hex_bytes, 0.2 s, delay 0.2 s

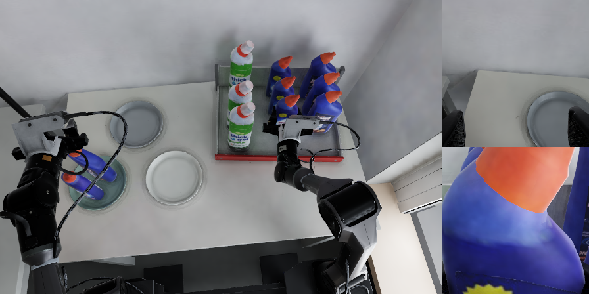R 199 843 471, 5 21 98, 100 3 -6, 68. L -365 628 310, -21 47 86, 97 0 23, 65. Camera 974, 0 92 39, 100 0 0

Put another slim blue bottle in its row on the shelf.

8048008017F67FD81386F8008008008008008004A9
